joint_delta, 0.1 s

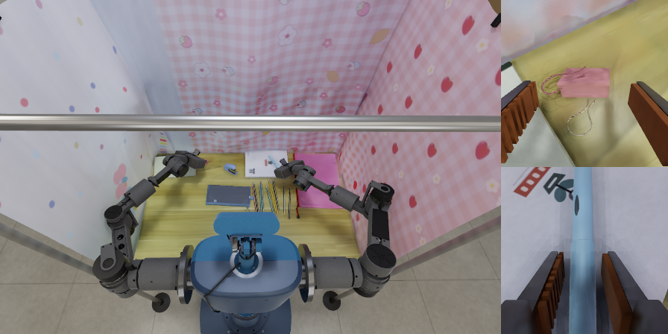R joints -12 68 -68 -120 -41 -153, 607 -188 31, 55 32 -77, 50 -87 0, 21. L joints 4 67 -58 -78 43 -9, 650 250 56, 57 -30 -77, -49 -87 -2, 54. Camera -172 3 1196, 56 -2 -83, -1 -100 2

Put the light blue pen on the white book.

R514492484509488501505 L513558591469483543499
